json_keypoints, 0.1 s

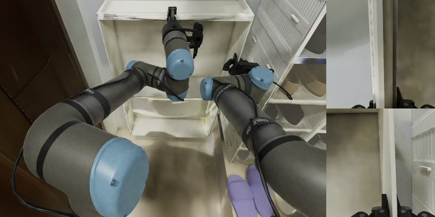R 696 -333 640, 99 -6 11, -6 -100 -2, 8. L 684 -29 819, 99 10 2, 1 1 -100, 13. Camera -60 -36 1140, 65 3 -76, 4 -100 0
{"right": {"points": [576.9, -325.3, 626.8, 696.8, -318.5, 640.1, 695.1, -346.7, 639.5]}, "left": {"points": [564.3, -41.0, 816.9, 683.9, -28.4, 802.2, 683.4, -28.7, 835.1]}}

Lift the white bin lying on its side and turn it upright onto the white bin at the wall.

{"right": {"points": [590.3, -325.1, 616.4, 710.0, -322.2, 629.7, 708.8, -342.2, 629.2]}, "left": {"points": [576.1, -42.1, 809.6, 695.7, -30.2, 802.2, 695.2, -30.3, 822.2]}}
